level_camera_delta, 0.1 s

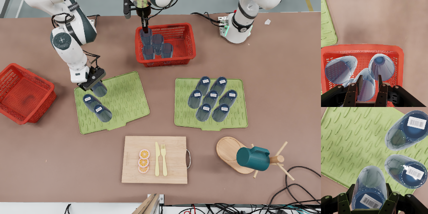R -381 923 481, 2 100 -2, -67 0 -75, 67. L -108 852 796, 0 100 0, -6 0 100, 36. Camera 1040, -3 93 35, 100 3 0

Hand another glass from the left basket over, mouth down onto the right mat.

R491504505502502503460 L494511493500499499499
